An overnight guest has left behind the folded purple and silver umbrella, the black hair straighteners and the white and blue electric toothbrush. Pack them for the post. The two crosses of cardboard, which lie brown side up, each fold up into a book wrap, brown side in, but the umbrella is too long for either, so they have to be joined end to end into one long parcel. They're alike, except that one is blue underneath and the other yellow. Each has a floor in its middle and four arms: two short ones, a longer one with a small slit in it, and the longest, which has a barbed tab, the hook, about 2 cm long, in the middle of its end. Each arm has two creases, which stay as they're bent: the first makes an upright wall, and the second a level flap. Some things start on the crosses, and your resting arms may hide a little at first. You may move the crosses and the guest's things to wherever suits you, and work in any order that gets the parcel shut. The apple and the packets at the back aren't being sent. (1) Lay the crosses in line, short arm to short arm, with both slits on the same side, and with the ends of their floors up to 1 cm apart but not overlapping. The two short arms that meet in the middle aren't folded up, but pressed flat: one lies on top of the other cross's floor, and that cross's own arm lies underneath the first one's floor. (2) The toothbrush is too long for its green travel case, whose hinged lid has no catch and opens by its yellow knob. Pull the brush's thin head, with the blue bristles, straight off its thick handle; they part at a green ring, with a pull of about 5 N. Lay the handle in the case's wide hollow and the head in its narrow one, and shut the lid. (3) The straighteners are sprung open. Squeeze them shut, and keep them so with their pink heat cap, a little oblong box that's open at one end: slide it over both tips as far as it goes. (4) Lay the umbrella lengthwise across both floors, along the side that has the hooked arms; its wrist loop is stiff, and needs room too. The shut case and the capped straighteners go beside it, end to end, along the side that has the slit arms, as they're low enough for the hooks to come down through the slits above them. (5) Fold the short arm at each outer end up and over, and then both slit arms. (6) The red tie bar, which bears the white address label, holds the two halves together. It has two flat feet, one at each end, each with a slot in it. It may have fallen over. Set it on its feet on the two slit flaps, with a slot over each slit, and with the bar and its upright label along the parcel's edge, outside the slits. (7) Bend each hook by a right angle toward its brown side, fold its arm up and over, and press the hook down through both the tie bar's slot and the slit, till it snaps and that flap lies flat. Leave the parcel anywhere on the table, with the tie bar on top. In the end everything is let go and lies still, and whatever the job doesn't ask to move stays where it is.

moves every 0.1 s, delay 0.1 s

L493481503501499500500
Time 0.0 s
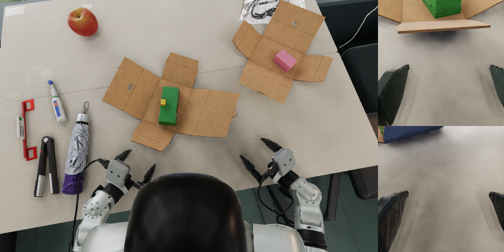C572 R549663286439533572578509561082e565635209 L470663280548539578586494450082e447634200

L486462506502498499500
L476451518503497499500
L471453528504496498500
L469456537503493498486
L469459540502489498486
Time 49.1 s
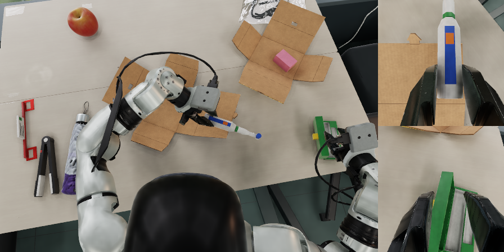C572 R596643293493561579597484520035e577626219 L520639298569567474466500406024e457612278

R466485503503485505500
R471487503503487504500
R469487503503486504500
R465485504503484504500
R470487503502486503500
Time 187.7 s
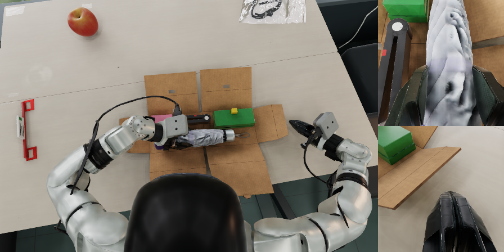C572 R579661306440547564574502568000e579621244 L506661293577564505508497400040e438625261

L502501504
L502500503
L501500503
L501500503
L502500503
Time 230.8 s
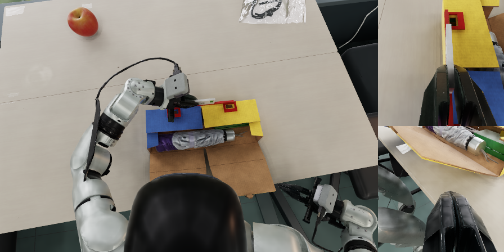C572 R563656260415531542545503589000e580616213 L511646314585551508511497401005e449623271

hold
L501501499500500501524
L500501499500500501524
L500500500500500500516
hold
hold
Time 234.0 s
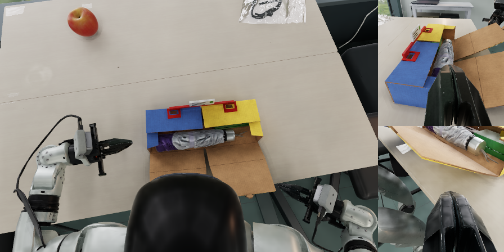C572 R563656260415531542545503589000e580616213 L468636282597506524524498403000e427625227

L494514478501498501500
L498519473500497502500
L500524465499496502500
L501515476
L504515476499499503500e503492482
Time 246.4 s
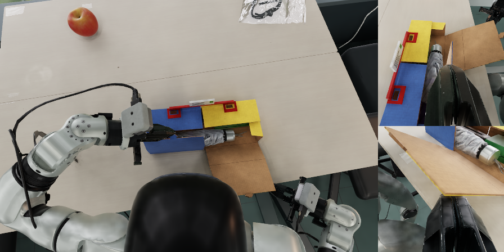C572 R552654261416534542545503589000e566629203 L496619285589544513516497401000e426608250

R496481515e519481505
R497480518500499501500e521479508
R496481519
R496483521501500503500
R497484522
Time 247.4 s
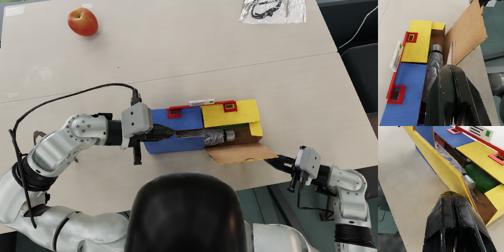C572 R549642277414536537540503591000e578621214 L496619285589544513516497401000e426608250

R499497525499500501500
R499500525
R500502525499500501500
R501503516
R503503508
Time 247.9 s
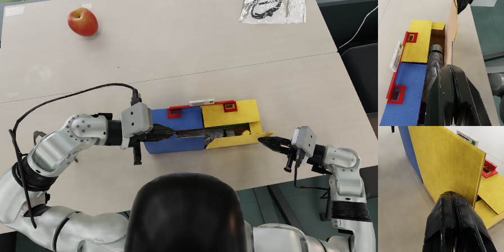C572 R548641288413534535539503592000e580622223 L496619285589544513516497401000e426608250

R499491494498499497500
R495478485499497496500
R488460487500494495500
R485451496501493495500e510464505
R483448500500493494500
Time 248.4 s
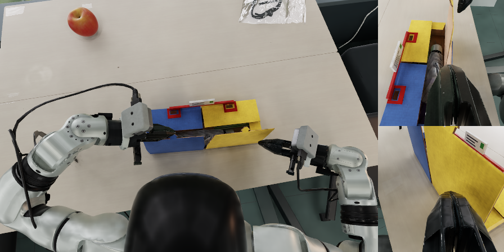C572 R546634284414541529534505594000e582616223 L496619285589544513516497401000e426608250

R482449500498494495500
R483465505499496498500
R486480510
R490492512
R493496511
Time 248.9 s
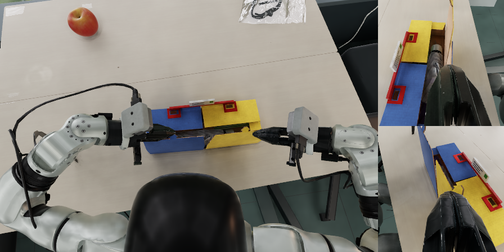C572 R538620285415548521526504597000e585602229 L496619285589544513516497401000e426608250

R495497510
R496497510
R496496510
R496496510501501500500
R497496509
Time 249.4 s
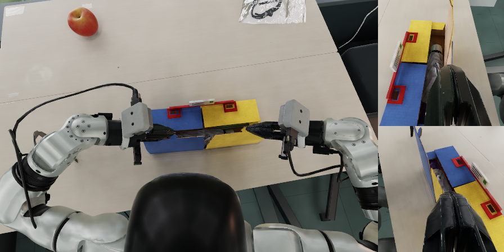C572 R535619288415548520525505597000e584600232 L496619285589544513516497401000e426608250

R500497507
R502497505
R502496504
R502495504
R502494505
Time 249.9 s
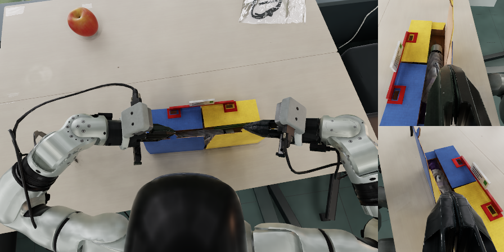C572 R534620288415548519525506597000e584598234 L496619285589544513516497401000e426608250

R502495504
R501497502
hold
hold
hold
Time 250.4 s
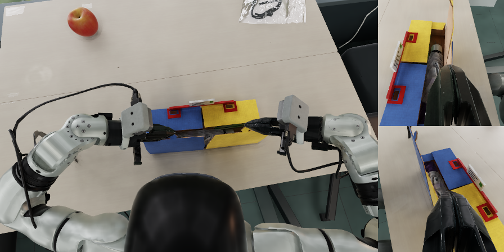C572 R534619289415548521526504596000e584598234 L496619285589544513516497401000e425608250

hold
R499503501 L501503500
R499507502501499500500 L501505501501499500500
R499509503 L501507501
R500510503 L502508501502499499500
R501510503 L502507501
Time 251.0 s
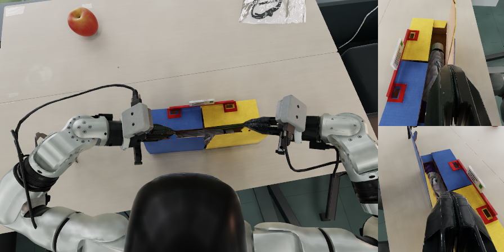C572 R534620290414547521525503597000e584599235 L496620285588544514518497402000e425609249

R501510502 L502506502
R501509502 L502506502
R500509501 L501508502
R500508501 L501509501
R500509501 L501510500
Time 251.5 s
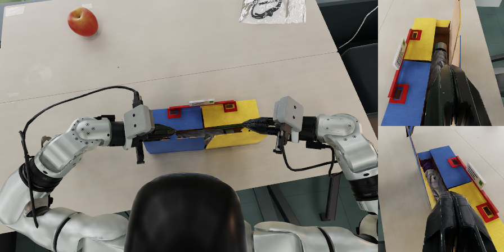C572 R534622291414547521526504597000e584600235 L496623286589543516518499402000e425611249

R500509501 L501510499
R500509500 L501510499
R500507500 L501507499
R500505500 L501504498
R500503499 L501502498
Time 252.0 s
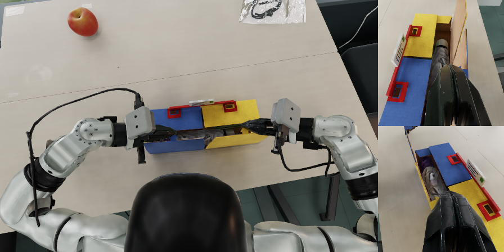C572 R534625291414547521526504597000e584602236 L496626287589543516518499402000e426612249

L501502498
L501502499
L501501499
L501501499
hold
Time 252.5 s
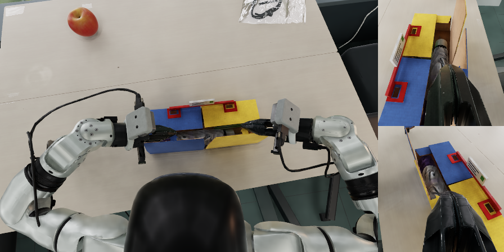C572 R534626291414547521526504597000e584602236 L496626287589543516518499402000e426612249

hold
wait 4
R500492500 L500492500
R500483500 L500483500
R501485488 L501485487
R502490476 L502492475
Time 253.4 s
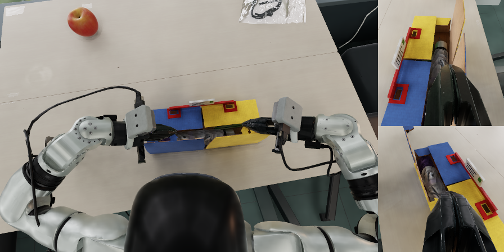C572 R535624291415548522526503596000e584602234 L496623286589544516518499402000e426611249

R500491469 L504496467
R499484471506498501500 L506492466
R503500482508503504500 L502499478504497495500
R507516493508508509500 L498508490506492491500
R508526499507511513500 L495514501508488489500
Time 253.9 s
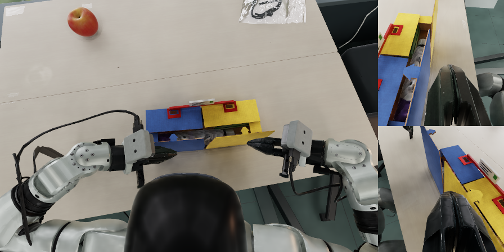C572 R536623280413542526530503595000e584607222 L497625274590541516520494402000e423611239

R507529499506511513500 L493515505510487491500
R504521499503507509500 L495510503508492495500
R502516505502504506500 L495510500506494496500e507509473
R501513509501503505500 L496511499505494495500e507505474
R501514511500504505500 L497512498504494493500
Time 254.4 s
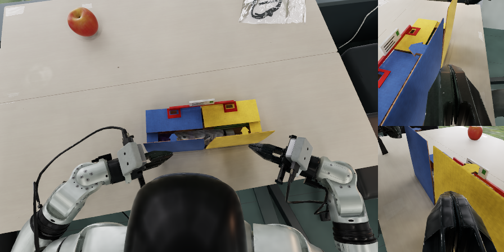C572 R539631281412525540542500591000e579619215 L494630275590527534536498407000e427625225

R500511506499503504500 L499507499504496495500
R499507502 L500506501502498497500
R499504499 L501505502
R498503499 L500505504500499498500e499498501
R498502498 L500505504500499498500e498497501
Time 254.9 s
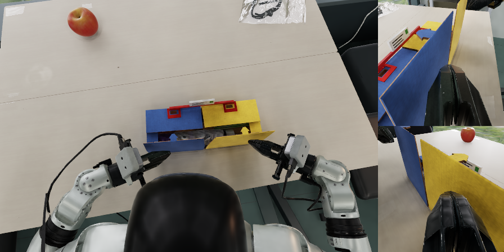C572 R539634284413521544545501589000e578623216 L493633277589520541542500409000e429628219

R498502498 L500505504500498497500
R499501499 L500504504
L501502501
L502501499
L502501497
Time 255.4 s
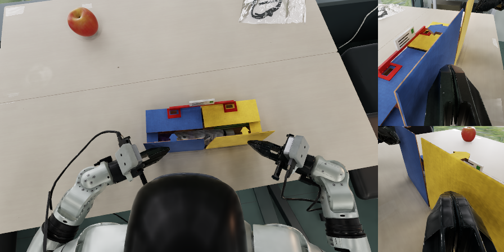C572 R539634284412521543545502589000e578623216 L492635280588517543544499410000e429628220

L502501497
L502501497
L502501497
L502500497
L501499498
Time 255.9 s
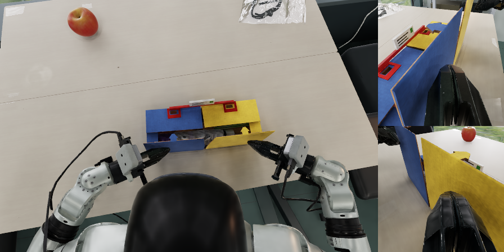C572 R539634284412521543545502589000e578623216 L492635279588518543544499410000e429628220

hold
hold
hold
L501499509
L501499518501499501500
L499501524498499502500
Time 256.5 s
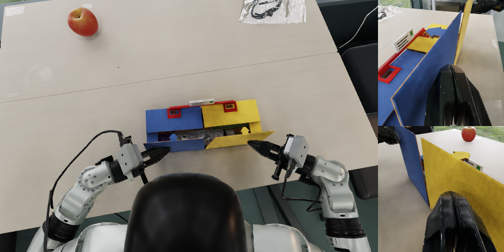C572 R539634284412521543545502589000e578623216 L493634281589517543543501410000e429628222

L498502524495499503500
L496503526494499505500
L496504526494498506500
L495508526494498507500
L495510525494498507500
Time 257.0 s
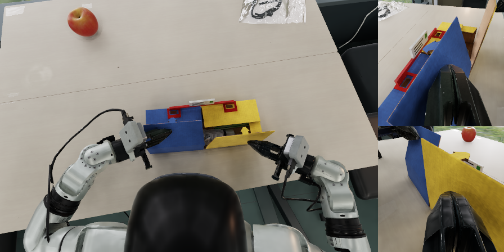C572 R539634284412521543545502589000e578623216 L493633291588523542543501410000e428628235

L494514525494498507500
L494516524494498508500
L494519523495498508500
L494520523495498508500
R499499509 L494522521496498508500
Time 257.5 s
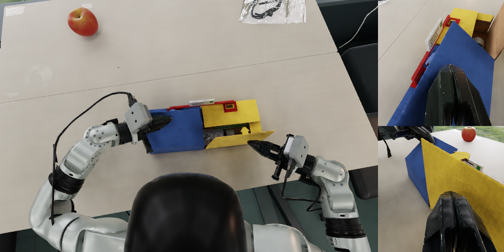C572 R539634284412521543545502589000e578623217 L493638301585534540543499410000e430627245

R498498518 L494523520496498508500
R499499524498501498500 L495516513498498506500
R499501525496502497500 L495507508499498503500
R500502525495502495500 L496501504
R500503526495502494500 L497499504
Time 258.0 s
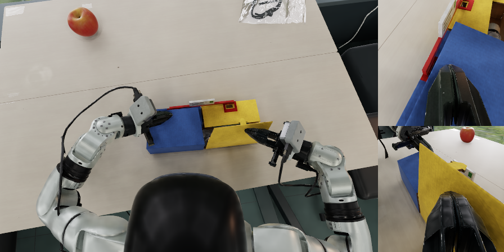C572 R537633292412524542543501590000e580623225 L492645305582542539543498410000e432628250

R500507526495502493500 L497499504
R500510526495502493500 L497499504
R502515524495502492500 L497499504
R503518524495502491500 L498498503
R503519521496502491500 L499498502
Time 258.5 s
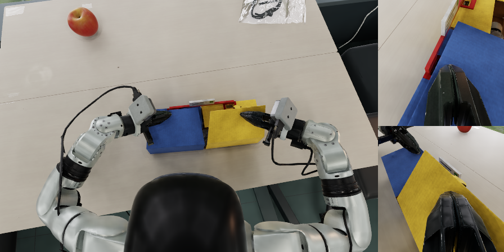C572 R536634302414533540543502590000e580622237 L492645306582543539544498410000e432628250

R502519517496502493500 L500498501
R502517513497502494500
R503511509498502496500
R503509507498501496500
R503508507499501496500
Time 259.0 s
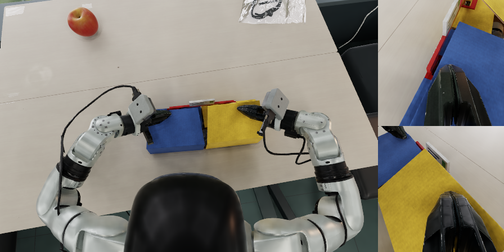C572 R536640308418541539544503590000e579622243 L491645306581543539544498410000e432628250

R502508508499501496500
R502508508500501497500
R502508508500501497500
R502508507500501497500
R502505506500501497500
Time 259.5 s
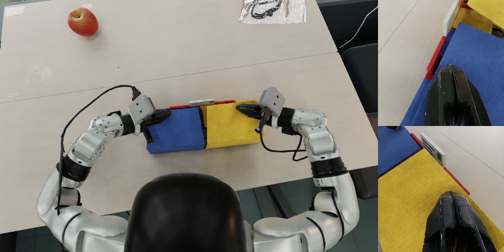C572 R536643310419544538544504590000e578623245 L491645306581543540544498410000e432628250

R502502504
R502500503
R502499503
R502500503
R502500503
R501499503
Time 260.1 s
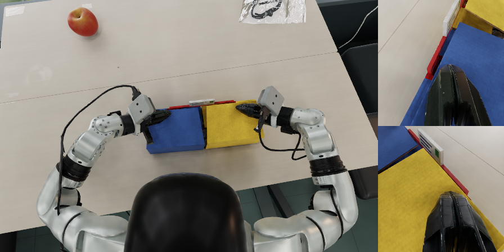C572 R536644310420546538545504589000e578623246 L491645306581543540544498410000e432628250

R501499502
hold
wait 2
R499502502 L500504501
R499504503 L500507501500501500500
R499506504 L499511502
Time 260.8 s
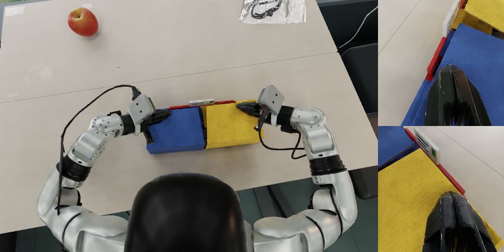C572 R536644312420546539545503589000e577623247 L491645307581542540544499410000e432628250

R500508503 L499513501
R500509502 L499514500
R500509502 L499516500
R500507501 L499513499
R500507501 L499511498
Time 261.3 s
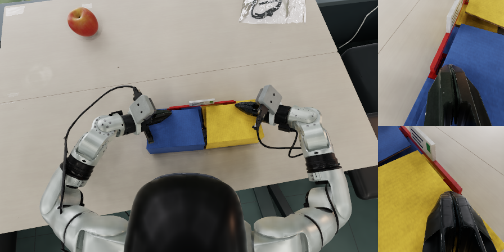C572 R536647313420546539545502589000e576624248 L492648308582541540544500410000e433629250

R499507501 L498509498
R500508500 L498510497
R500507499 L498510497
R501507498 L499509497
R501508498 L499508498
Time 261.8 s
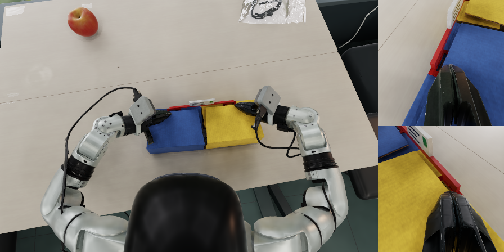C572 R536649314420545540545502589000e575625248 L491649308582541540544501410000e433630249

R501508497 L499508498
R501507497 L499508497
R501507497 L499507497
R501507497497500499500 L499507498
R501507497497501499500 L499507498
